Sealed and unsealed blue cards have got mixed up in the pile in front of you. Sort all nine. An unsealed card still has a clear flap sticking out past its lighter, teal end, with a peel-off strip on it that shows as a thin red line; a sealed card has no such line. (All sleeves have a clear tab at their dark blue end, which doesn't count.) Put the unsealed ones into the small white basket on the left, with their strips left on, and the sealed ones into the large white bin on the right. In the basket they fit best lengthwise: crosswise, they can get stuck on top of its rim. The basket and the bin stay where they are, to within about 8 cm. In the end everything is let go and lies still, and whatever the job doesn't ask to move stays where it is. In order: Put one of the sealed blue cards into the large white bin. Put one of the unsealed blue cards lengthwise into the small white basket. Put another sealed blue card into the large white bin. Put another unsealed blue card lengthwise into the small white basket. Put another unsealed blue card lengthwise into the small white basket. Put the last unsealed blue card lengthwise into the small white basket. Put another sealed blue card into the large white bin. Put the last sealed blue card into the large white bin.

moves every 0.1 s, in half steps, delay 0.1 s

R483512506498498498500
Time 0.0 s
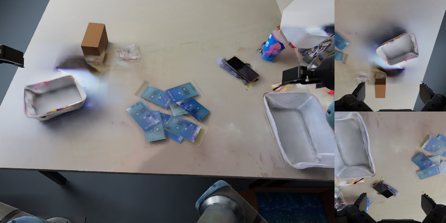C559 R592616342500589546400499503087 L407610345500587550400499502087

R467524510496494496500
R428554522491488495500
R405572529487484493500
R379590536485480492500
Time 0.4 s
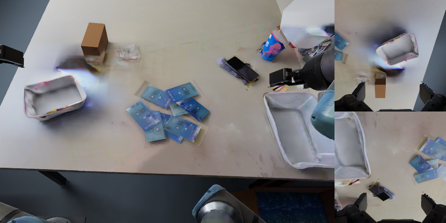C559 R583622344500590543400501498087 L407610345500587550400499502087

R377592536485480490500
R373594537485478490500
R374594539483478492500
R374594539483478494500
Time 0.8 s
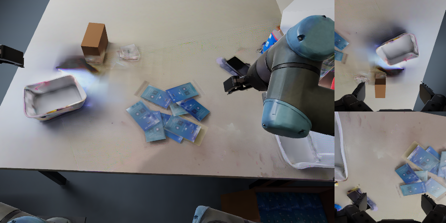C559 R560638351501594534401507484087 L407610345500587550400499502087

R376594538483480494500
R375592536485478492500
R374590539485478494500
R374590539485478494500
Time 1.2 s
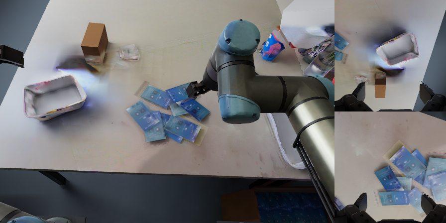C559 R537656358501597524405508470087 L407610345500587550400499502087

R374590539483478496500
R374592539483478496500
R374592539483478496500
R374592539483478496500
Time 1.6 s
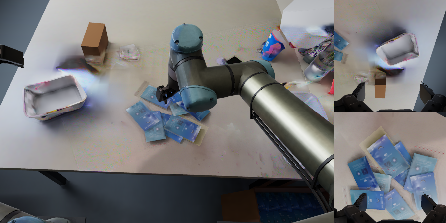C559 R514673365501599514411507456087 L407610345500587550400499502087

R374592539484476498500
R377590536486478498500
R381586534486478500500
R410566526488484499500
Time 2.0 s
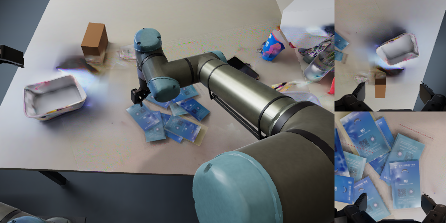C559 R491689372502600504418504443087 L407610345500587550400499502087

R436548519490488499500
R471522507496494498500
R486510502
hold
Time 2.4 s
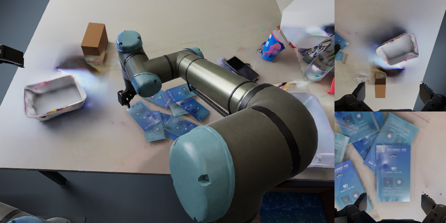C559 R480697375502600499422501437087 L407610345500587550400499502087

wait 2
R502514498
R503528494
R509558487
R512578483
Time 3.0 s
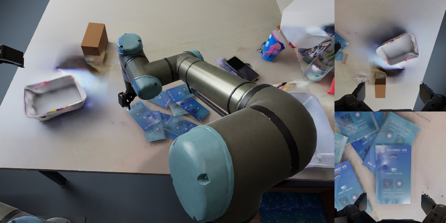C559 R481700374502600500422501437087 L407610345500587550400499502087

R510578485
R507564493
R504542498
R504530500
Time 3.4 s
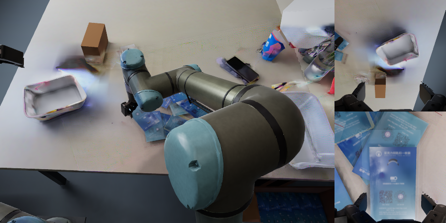C559 R482713372502600500423501437087 L407610345500587550400499502087

R504516500
R502514500
R502508500
R502506500
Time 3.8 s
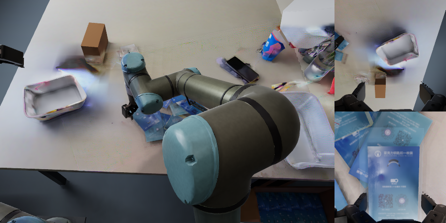C559 R482716372502600500423501437087 L407610345500587550400499502087

hold
hold
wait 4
R500500500500500498489
R500500500500500498489
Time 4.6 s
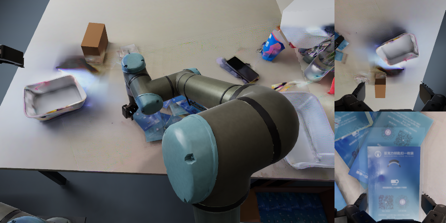C559 R482716372502600499422501437087 L407610345500587550400499502087

R500492500500500500489
R498484500
R498450500
R502424500
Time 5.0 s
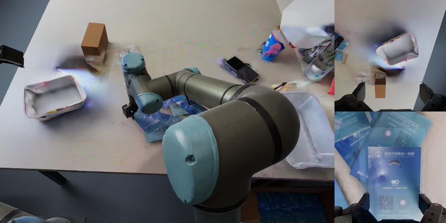C559 R483715371503600499422501437079 L407610345500587550400499502087

R536390498502506500487
R572382494502510500490
R621408486502516502490
R645446482500518502490
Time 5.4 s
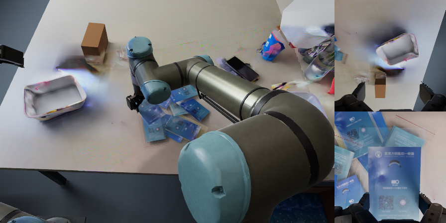C559 R491697371503600500420502440079 L407610345500587550400499502087

R663472479500520502490
R661474482502520502490
R663476479502520502490
R661478480500522502490
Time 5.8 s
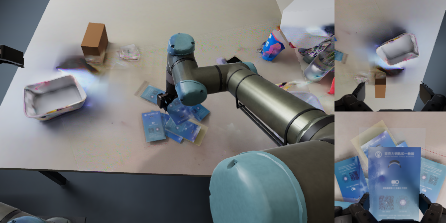C559 R520691367501600500413501451079 L407610345500587550400499502087

R657478480500520502490
R653480481500520502490
R617482485500514502490
R583488489500512500490
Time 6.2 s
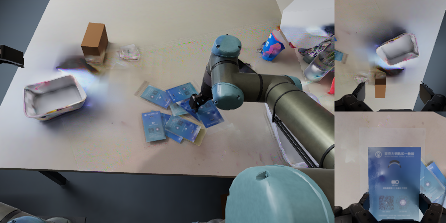C559 R549687364500600500407500462079 L407610345500587550400499502087

R536494494
R516496496
hold
hold
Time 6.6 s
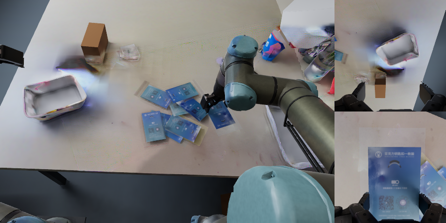C559 R556686362500600500406500466079 L407610345500587550400499502087

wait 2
R522498498 L517512508498492496500
R544500495500504500490 L534524516495486493500
R594500491500508500490 L572554532490470485500
R628500489500514500490 L596572543486460479500
R655500486500516500490 L617588555483448476500
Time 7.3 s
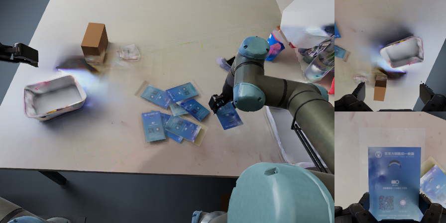C559 R567686361500600500405500469079 L415616349500588547401505489087

R659500486500516500490 L619588557483446476500
R661500486500514500490 L623592556483444478500
R663500485500516500490 L625592556484446480500
R664500487500516500490 L625592558484444482500
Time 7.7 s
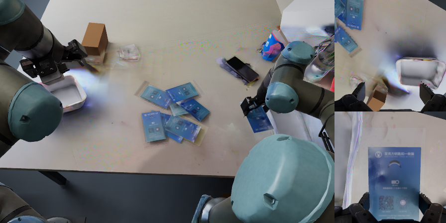C559 R597686359500600500402500479079 L437632359499593536412517455087

R664500487500516500490 L625588558484444482500
R662504488500516500490 L623588558484442484500
R662508488500516500490 L623588556484442486500
R642550488500514500490 L625588556485442488500
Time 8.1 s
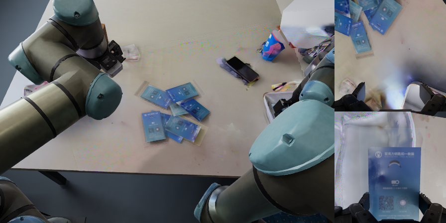C559 R627686356500600500401500489079 L460649370498597526437519425087

R620590490500510500490 L625590556485442488500
R566624495500506502490 L625590558485442490500
R530630497 L625590558483440492500
R502604500 L625590558483440494500
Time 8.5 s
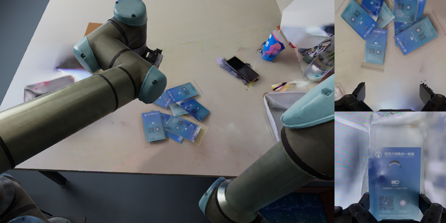C559 R646702355500600500400500495079 L483665381497599515471514405087

R500574500 L623590556483440496500
R498534500500500500514 L623592556486440498500
R498516500500500500508 L625592556486440500500
R498502500500500500508 L621588553486442500500
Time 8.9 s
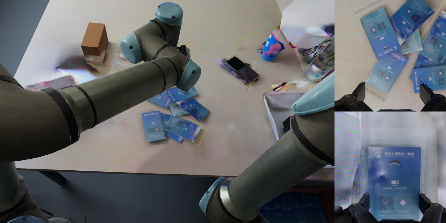C559 R647714355500600500400500495082 L506682391496600504509504401087

L617584551486444502500
L587566538488458501500
L561550527492470503500
L528522513496486500500
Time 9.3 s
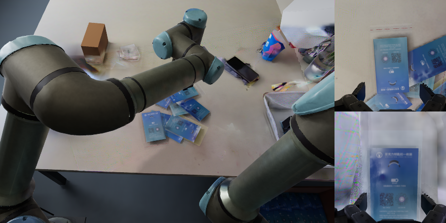C559 R646714355500600500400500495087 L525696400496600495540497409087

L513510505
hold
hold
hold
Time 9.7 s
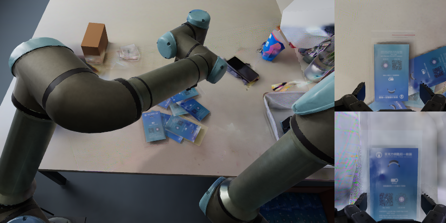C559 R646715355500600500400500495087 L528698401496600493544496410087

R500476500 L500514500
R500452500 L502528500
R502398502 L504556500
R502364502 L506574499
R466350506 L506572497
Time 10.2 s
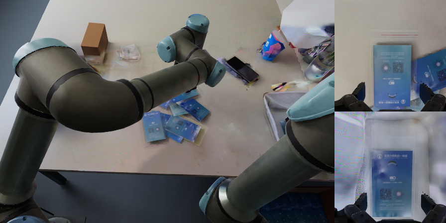C559 R646704354499600499400499495087 L528704401496600493544496411087

R428364506 L504560496498500498500
R380416510 L502538496
R362458510 L500528496
R380494508 L498514500
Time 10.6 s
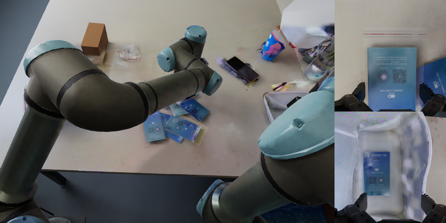C559 R631683356500600500400500495087 L529713400497600493544495411087

R416496506 L498514500
R462498502 L498508500
R484496500 L498504500
hold
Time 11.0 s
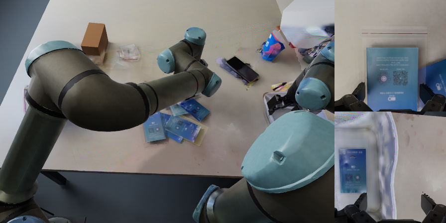C559 R617683357500600500400500495087 L529715400497600493544495411087

hold
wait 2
L500500500500500500489
L500500500500500500489
L500492500500500500489
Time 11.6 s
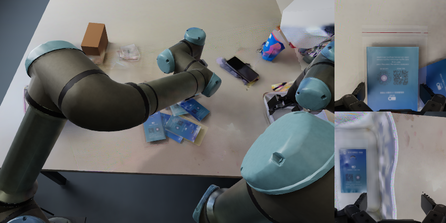C559 R617682356500600500400500495087 L529715400497600492544495411083

L500484500
L500456500
L500432502
L474402499502500500488
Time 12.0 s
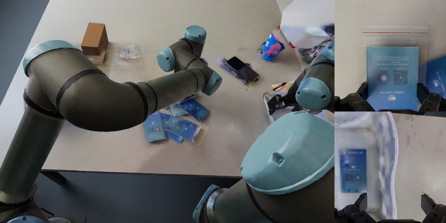C559 R617682356500600500400500495087 L529711400497600492544494411079

L447388496502500500488
L402410489504500498488
L373448484
L353478483506500497490
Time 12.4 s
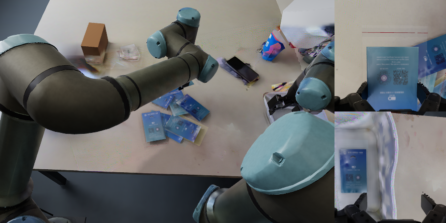C559 R617682356500600500400500495087 L517695399497600493544495411079

L353484483
L353488483506502497490
L351488483
L351488483506502497490
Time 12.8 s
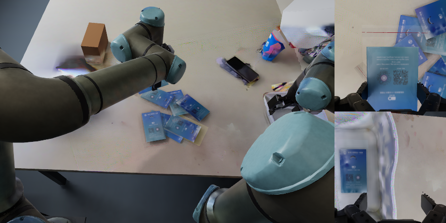C559 R617682356500600500400500495087 L489692395498600496544497410079

L351490483
L359490484506500499490
L367490485
L402492489
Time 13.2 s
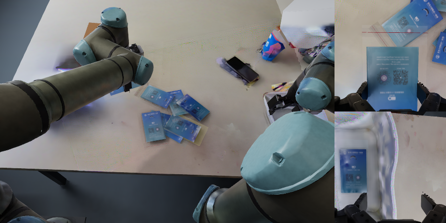C559 R617682356500600500400500495087 L462691392499600499543499410079

L429494492502500498490
L470496497
L486496500
hold
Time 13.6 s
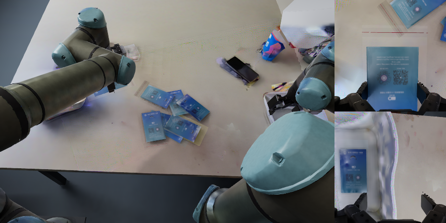C559 R617682356500600500400500495087 L450690391500600500544500410079

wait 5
R481504510500494500500 L481500496
R462508520498488502500 L459500495
R418516540496476502500 L412500488
R389522553496468504500 L381500483
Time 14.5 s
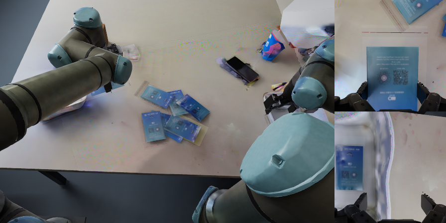C559 R612683359499600499400499490087 L445690390500600500543500410079

R360526560497460506500 L353500479
R356528559497458506500 L349500479
R351530555497456506500 L343500480
R349530551497456506500 L345500479
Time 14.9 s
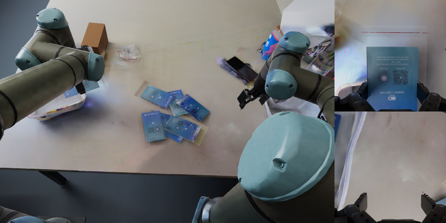C559 R588688369496600496406495466087 L419690387500600500543500410079

R349530549497456508500 L359534480
R349530549497456508500 L373566482500502500490
R354532547497458508500 L422602487
R358530544499460508500 L463612492
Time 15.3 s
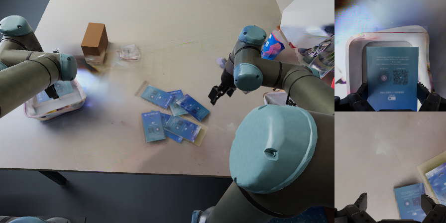C559 R560693377493599493419490442087 L394697384500600500543500410079

R393524532499470508500 L498596496
R422516525499478506500 L498570498
R465508514498490502500 L500534498500500500514
R483504506 L500516498500500500509
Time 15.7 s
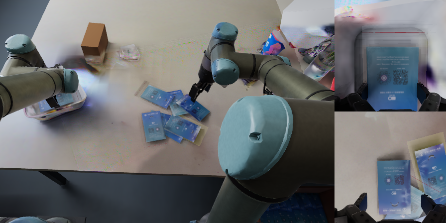C559 R542697383491599490432486428087 L392713383500600500543500410079

L500502498500500500509
L500502498500500500505
hold
hold
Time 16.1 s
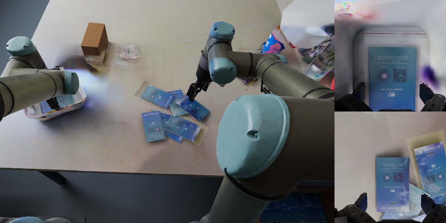C559 R541697383491599490432486428087 L392714383500600500543500410087

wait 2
R498514498 L500478500
R498530496 L500456500
R495562491 L504406502
R494582487 L508374501
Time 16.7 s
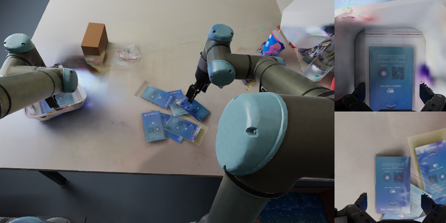C559 R541701383491599490432486427087 L392709383500600500543500410087

R494580487 L552370500
R495566491498500502500 L595394499
R495542494 L634442497
R497528494 L641474498
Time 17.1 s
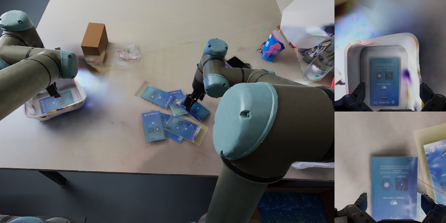C559 R540714382490599490433486428087 L403688382500600500543500410087

R500514496 L614498495
R500512496 L580498497
R500506498 L536498498
L516498500
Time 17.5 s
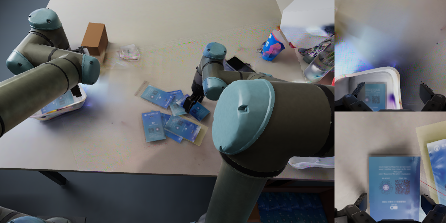C559 R540717381490599489433485428087 L422687382500600500543500410087

hold
hold
R500502498500500500489
R500500498500500500489
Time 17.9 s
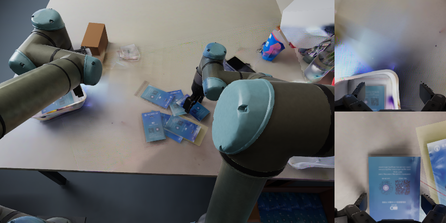C559 R540717381490599489433485428087 L423686382500600500543500410087

R500492500500500500490
R500484500
R502452500
R502424502
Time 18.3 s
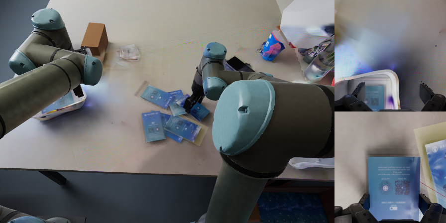C559 R540715381490599489433485428079 L423686382500600500543500410087

R532386494506508495487
R561370487507514491487
R604386474511524487487
R623416468512528485490
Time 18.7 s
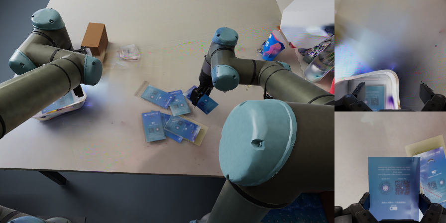C559 R547696379493599492428489431079 L423686382500600500543500410087

R607452472513526486490
R578466481511518491490
R537486490506508495490
R518490496
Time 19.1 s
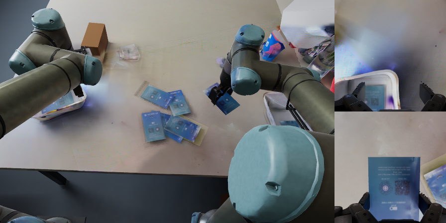C559 R564687374499600500419499442079 L423686382500600500543500410087

hold
hold
hold
R520498496500504500490 L517504508500506500500
R539498490500508500490 L534506514500512500500
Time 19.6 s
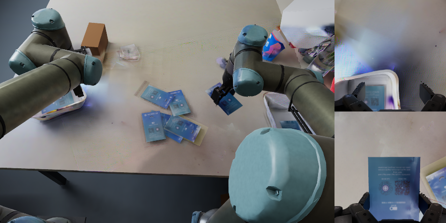C559 R565686374500600500418500442079 L423686382500600500542500409087

R586500476500518500490 L572514530498528500500
R615500465500524500490 L595518540498538500500
R642500460500528500490 L624524544498550498500
R646500457500528500490 L631524539500552498500
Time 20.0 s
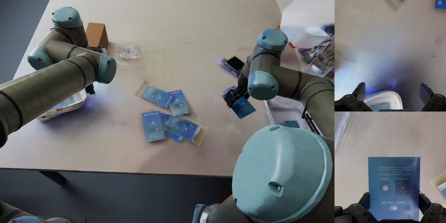C559 R581686369500600500412500452079 L437688388500600500525500403087

R652500457500530500490 L641526534500554498500
R652500457500530500490 L640526530500554498500
R650500457500530500490 L642526524498554498500
R650500457500530500490 L641524522498556498500
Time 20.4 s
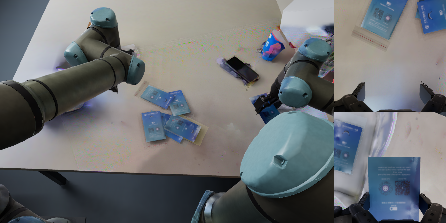C559 R609686362500600500405500470079 L462692394501600499491499400087

R650506457500530500490 L635524519500552498500
R650512459500530500490 L627524518500550498500
R627556463500524500490 L596520513500536498500
R605594470500520500490 L567514508498526498500
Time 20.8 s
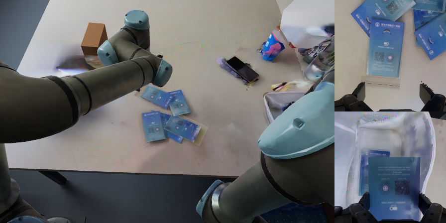C559 R636688354500600500401500488079 L487696398502600499459500409087

R556622482500510500490 L528508503500512498500
R525620491 L512506501
R500594498 L500504498
R500570498
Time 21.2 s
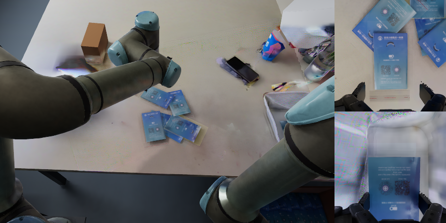C559 R646708351501600500400501495079 L493697399503600498452500413087

R500532498500500502514
R500516498500500502508
R500502498500502500508
hold
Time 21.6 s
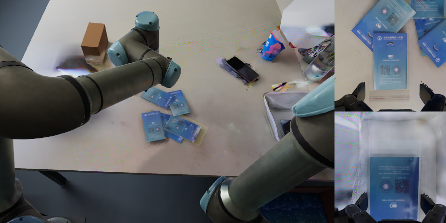C559 R646714351500600500400500495086 L493697398503600498451500413087

hold
hold
hold
R500476500 L510514497
R500452500 L517528492
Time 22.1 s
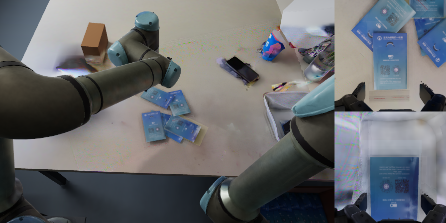C559 R646714351500600500400500496087 L493697398503600498451500413087

R500400502 L534558484500498500500
R500366502 L542578477500496498500
R463354510 L536580482
R425370517 L521568488
